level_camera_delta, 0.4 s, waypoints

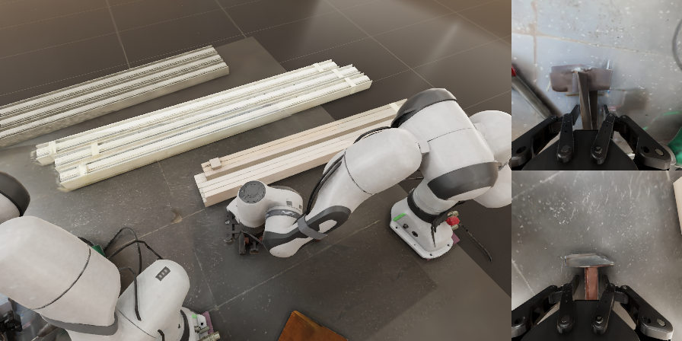R -6 966 351, 1 100 0, -4 0 100, 55. L -743 967 63, 0 100 -1, 82 0 58, 55. Camera 979, 0 83 56, 100 0 0

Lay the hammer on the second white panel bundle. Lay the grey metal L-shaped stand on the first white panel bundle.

R500500500500500500461 L500499501501500500459
